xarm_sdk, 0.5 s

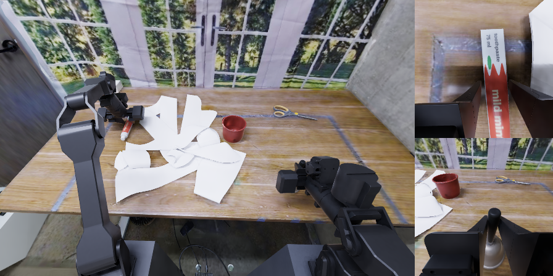R 254 -237 101, 92 5 -38, 5 -100 0, 12. L 543 409 17, 35 2 -94, 8 -100 1, 41. Camera -52 28 541, 69 2 -72, 2 -100 -1
right.set_servo_cartesian([253.8, -237.0, 101.2, -179.9, -67.8, 2.9])
right.set_gripper_position(120)
left.set_servo_cartesian([543.1, 409.1, 17.0, 179.4, -20.4, 4.6])
left.set_gripper_position(405)

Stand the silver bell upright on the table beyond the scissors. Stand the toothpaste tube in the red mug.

right.set_servo_cartesian([254.0, -237.6, 103.4, -180.0, -68.1, 2.9])
right.set_gripper_position(0)
left.set_servo_cartesian([543.4, 409.4, 14.1, 179.4, -20.4, 4.7])
left.set_gripper_position(0)
